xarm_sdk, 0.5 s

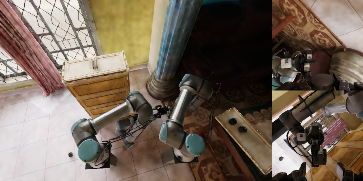R 391 -145 383, -17 97 20, 68 -3 74, 64. L 368 -76 388, 43 -80 -42, 60 60 -52, 49. Camera -124 43 1628, 54 -3 -84, -6 -100 0
right.set_servo_cartesian([391.4, -145.2, 382.6, 75.1, -40.4, -160.4])
right.set_gripper_position(622)
left.set_servo_cartesian([367.7, -75.7, 387.7, -128.8, 47.8, 177.4])
left.set_gripper_position(472)

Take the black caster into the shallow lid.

right.set_servo_cartesian([384.4, -114.9, 390.6, 75.2, -40.3, -160.4])
right.set_gripper_position(618)
left.set_servo_cartesian([368.7, -77.0, 389.2, -128.7, 47.9, 177.5])
left.set_gripper_position(84)
